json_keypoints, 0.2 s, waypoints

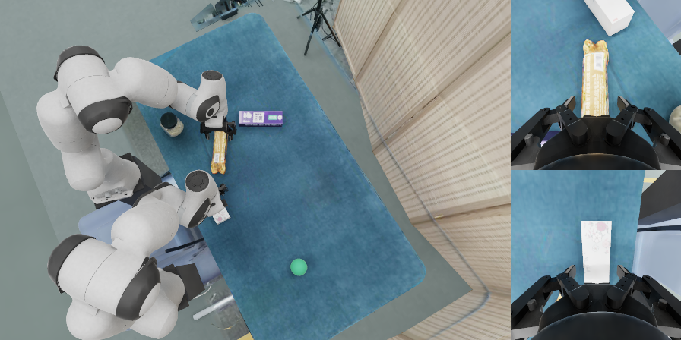R 301 -3 55, 0 0 -100, -100 -7 0, 85. L 430 226 33, -16 -31 -94, -89 46 0, 85. Camera 366 -264 1318, 11 23 -97, 91 -42 0
{"right": {"points": [300.5, -3.6, 174.6, 353.1, 0.2, 54.7, 248.5, -6.9, 54.4]}, "left": {"points": [449.3, 263.7, 145.4, 383.3, 250.4, 33.1, 476.6, 202.4, 33.0]}}

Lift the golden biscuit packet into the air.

{"right": {"points": [301.6, -5.6, 190.2, 353.8, -2.2, 70.2, 249.2, -9.6, 70.3]}, "left": {"points": [445.6, 253.6, 134.7, 380.1, 240.7, 22.0, 473.3, 192.6, 22.1]}}
